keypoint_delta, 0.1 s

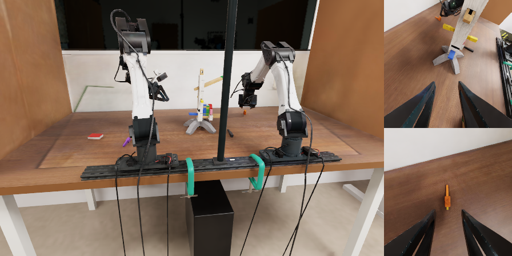R 332 321 1204, 14 70 70, 98 0 -20, 46. L -128 213 943, 75 61 26, 47 -22 -86, 42. Camera 378, 0 36 93, 100 0 0

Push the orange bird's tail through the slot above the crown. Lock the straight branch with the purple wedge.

R500500500505500499496500501 L480503485474533504463537484
